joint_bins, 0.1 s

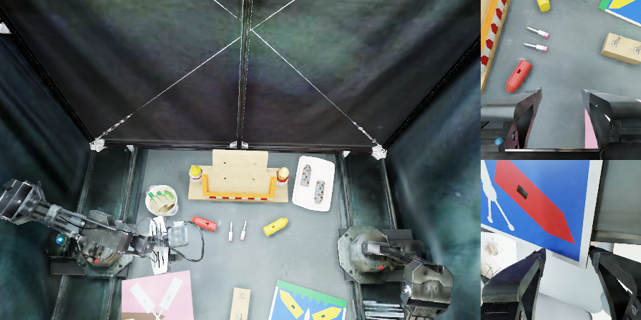R joints 84 20 29 -44 52 -140, -348 -316 6, 6 53 -85, -22 -82 -53, 46. L joints -18 -31 31 19 60 -35, -31 167 250, 11 -54 -83, -98 -20 0, 43. Camera -217 18 1244, 43 -2 -90, 2 -100 3

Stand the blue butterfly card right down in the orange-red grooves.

128 128 128 128 128 128 169 128 128 128 128 128 128 162
